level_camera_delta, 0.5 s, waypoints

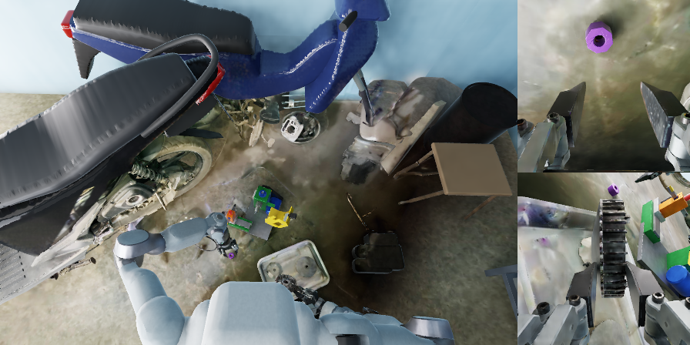R 175 1436 107, -72 46 52, 2 -73 68, 25. L -121 1471 267, 17 95 -25, 96 -10 26, 46. Camera 1557, 1 90 44, 100 -1 0

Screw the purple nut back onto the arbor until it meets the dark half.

R498526495453546537479 L490533510486477506502
